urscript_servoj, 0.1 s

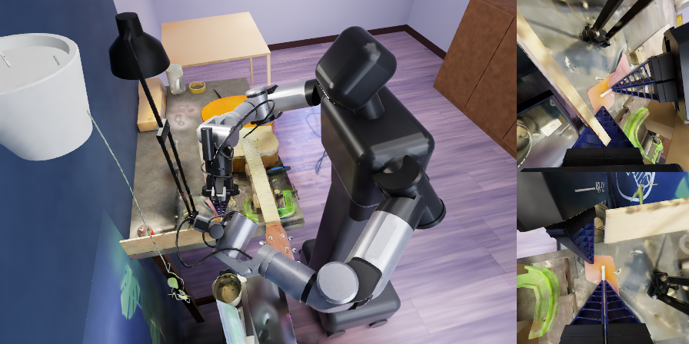R joints -62 -41 41 -91 -77 79 -118, 430 -36 17, 9 49 -87, 99 -17 0, 4. L joints -64 52 -56 -88 102 56 78, 415 12 14, 6 -67 -74, -46 -68 57, 0. Camera 438 573 874, -15 -67 -73, -98 22 0
servoj([-1.0821, -0.7228, 0.7160, -1.5942, -1.3367, 1.3712, -2.0661]) # right
rq_move(245) # right
servoj([-1.1234, 0.9056, -0.9857, -1.5326, 1.7810, 0.9720, 1.3669]) # left
rq_move(255) # left

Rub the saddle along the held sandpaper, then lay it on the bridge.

servoj([-1.0703, -0.7449, 0.7049, -1.5934, -1.3480, 1.3703, -2.0838]) # right
rq_move(255) # right
servoj([-1.1222, 0.9061, -0.9924, -1.5325, 1.7752, 0.9741, 1.3630]) # left
